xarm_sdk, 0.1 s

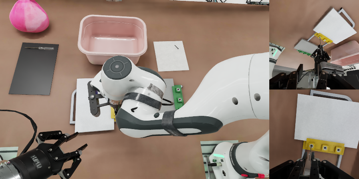R 219 -16 129, -1 0 -100, 99 16 -1, 10. L 65 97 318, 46 -58 -67, 78 62 0, 38. Camera 10 -9 859, 37 -11 -92, -4 -99 10
right.set_servo_cartesian([219.3, -15.7, 129.1, -179.5, 0.2, 99.5])
right.set_gripper_position(102)
left.set_servo_cartesian([65.3, 96.7, 317.9, 179.9, 48.1, 128.4])
left.set_gripper_position(380)

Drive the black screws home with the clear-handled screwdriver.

right.set_servo_cartesian([215.4, -15.6, 124.2, -179.4, 0.7, 77.4])
right.set_gripper_position(0)
left.set_servo_cartesian([65.2, 96.9, 317.7, 179.9, 48.1, 128.4])
left.set_gripper_position(386)
